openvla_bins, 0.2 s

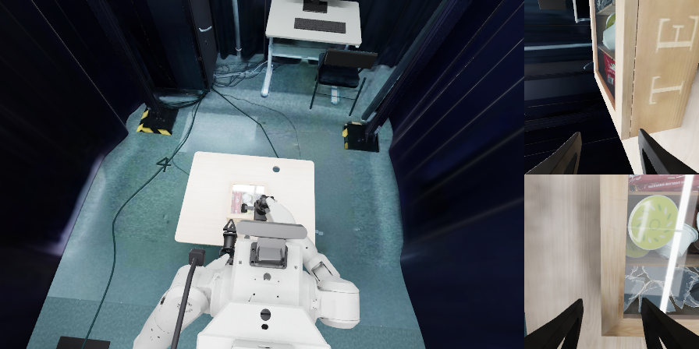R -23 221 1374, -23 43 87, 3 -89 45, 50. L -164 265 1362, 3 -75 66, -3 66 75, 49. Camera 1446, 2 -45 -89

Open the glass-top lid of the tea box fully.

127 130 132 128 128 128 143 128 128 128 128 128 128 142
